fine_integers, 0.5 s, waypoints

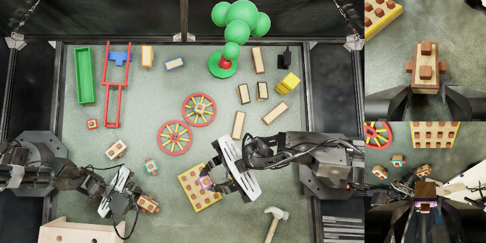R -37 -62 215, -34 59 -73, -87 -49 2, 31. L -112 133 17, -36 -67 -65, -88 47 1, 31. Camera 14 -3 861, 15 1 -99, 1 -100 0
-3733,-6166,21490,-22652,13452,9033,3080,-11213,13335,1704,12080,-20104,5452,3115

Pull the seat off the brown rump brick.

-3727,-6157,21496,-22657,13421,9025,0,-10729,12983,1601,12345,-19917,5495,0
